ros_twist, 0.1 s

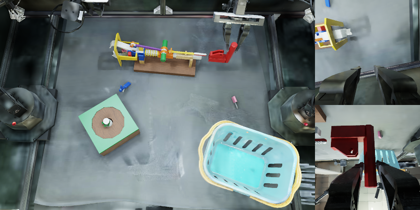R 193 -228 137, -69 8 -72, -9 -100 -2, 19. L 300 219 175, 0 -1 -100, 24 97 -1, 24. Camera -248 -5 862, 32 2 -95, 2 -100 -2

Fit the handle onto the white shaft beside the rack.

right_twist: {linear: {x: 0.002, y: 0.014, z: 0.001}, angular: {x: -0.02, y: -0.03, z: -0.01}}
right_gripper: {position: 0.000}
left_twist: {linear: {x: 0.000, y: 0.000, z: 0.000}, angular: {x: 0.00, y: 0.00, z: 0.00}}
left_gripper: {position: 0.022}
